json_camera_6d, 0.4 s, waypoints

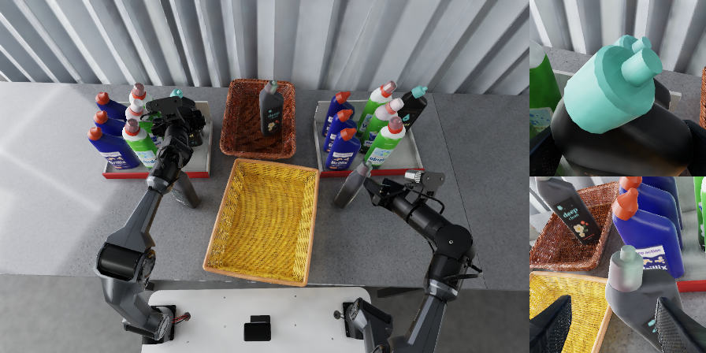R 279 16 735, -38 -51 77, 89 4 46, 57. L -250 -178 877, -21 -54 81, 97 -23 10, 81. Camera 926, 1 -44 -90
{"right": {"position": [0.279, 0.016, 0.735], "rotation": [0.266, -0.859, -0.438, 0.886, 0.039, 0.462], "gripper": 0.057}, "left": {"position": [-0.250, -0.178, 0.877], "rotation": [-0.127, -0.808, -0.575, 0.968, -0.226, 0.105], "gripper": 0.081}}

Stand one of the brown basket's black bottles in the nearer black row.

{"right": {"position": [0.286, 0.011, 0.742], "rotation": [0.281, -0.857, -0.433, 0.889, 0.062, 0.454], "gripper": 0.056}, "left": {"position": [-0.256, -0.174, 0.887], "rotation": [-0.125, -0.819, -0.559, 0.962, -0.238, 0.134], "gripper": 0.040}}
